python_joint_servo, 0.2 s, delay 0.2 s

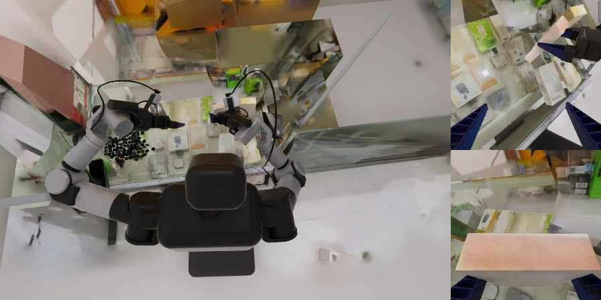R joints -39 -31 24 -111 -35 67 -56, 507 -29 150, 67 48 -57, 37 -88 -30, 91. L joints -47 86 -22 -115 108 63 68, 400 165 270, 34 -58 -75, -41 -80 43, 103. Camera -35 -41 1206, 30 -1 -95, -3 -100 1
right.servo_j([-0.687, -0.536, 0.424, -1.944, -0.605, 1.167, -0.970])
right.gripper.move(0.091)
left.servo_j([-0.824, 1.504, -0.388, -2.006, 1.887, 1.101, 1.185])
left.gripper.move(0.103)

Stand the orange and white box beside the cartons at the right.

right.servo_j([-0.735, -0.336, 0.614, -1.813, 0.022, 1.364, -0.723])
right.gripper.move(0.060)
left.servo_j([-1.150, 1.482, -0.559, -2.248, 1.519, 1.391, 0.548])
